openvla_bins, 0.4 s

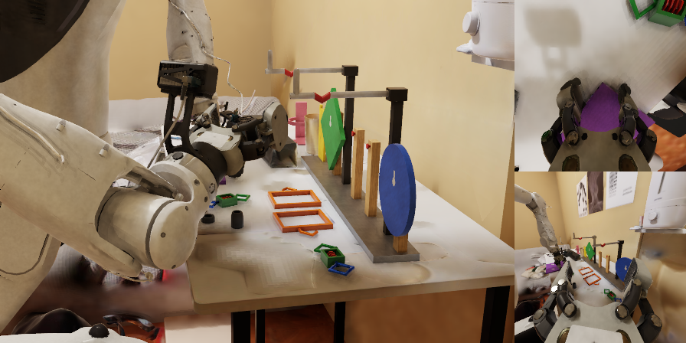R -8 -80 838, 46 -59 66, 87 14 -48, 100. L -77 13 1430, 30 95 -3, -72 21 -66, 63. Camera 445, 0 -96 -29

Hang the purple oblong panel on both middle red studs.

128 128 128 128 128 128 212 112 123 144 128 129 128 136
